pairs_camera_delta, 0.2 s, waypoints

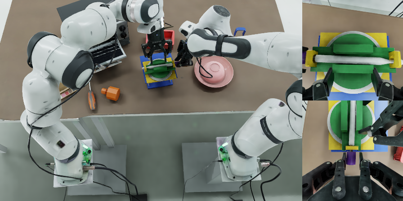R 128 -180 1221, -37 43 82, -19 -90 39, 30. L 35 -185 1225, 11 80 59, -98 18 -7, 62. Camera 1165, -1 -42 -91

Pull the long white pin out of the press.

R: position x=+1 y=+1 z=-2 rotation rx=+0.4 ry=-0.9 rz=+0.4 grip=-30 | L: position x=-2 y=+7 z=+12 rotation rx=+0.0 ry=-0.2 rz=+0.2 grip=-40
